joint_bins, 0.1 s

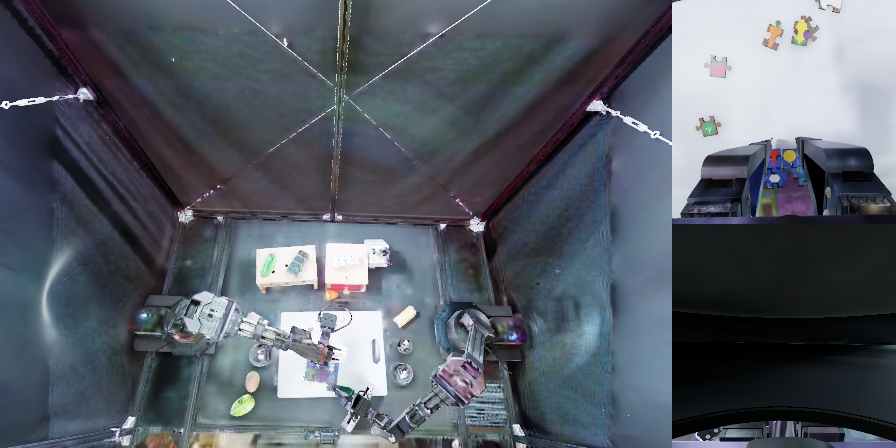R joints 47 40 16 -86 69 143, -189 -23 20, 53 78 -34, -83 56 -1, 0. L joints -13 27 2 10 61 -99, -80 21 38, 14 -5 -99, -17 -98 2, 19. Camera -205 19 1252, 44 -2 -90, 2 -100 4

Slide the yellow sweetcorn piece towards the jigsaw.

128 128 128 128 128 128 0 138 130 123 127 126 148 80
